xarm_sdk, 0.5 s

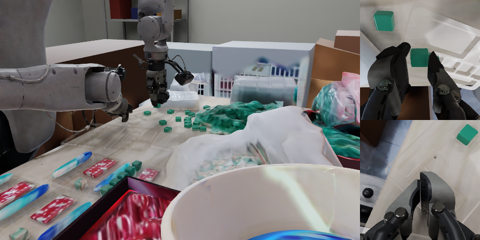R 169 236 30, -17 80 -57, 98 21 0, 0. L 251 334 49, 0 0 -100, -18 -98 0, 17. Camera 627 -610 352, -28 90 -34, 96 30 -1
right.set_servo_cartesian([169.2, 235.9, 30.4, 180.0, -55.3, 102.2])
right.set_gripper_position(0)
left.set_servo_cartesian([250.8, 334.0, 48.7, 180.0, 0.1, -10.2])
left.set_gripper_position(123)

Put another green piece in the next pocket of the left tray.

right.set_servo_cartesian([169.1, 236.0, 30.5, 180.0, -55.3, 102.2])
left.set_servo_cartesian([237.2, 343.7, 43.0, 180.3, 0.0, -22.6])
left.set_gripper_position(0)
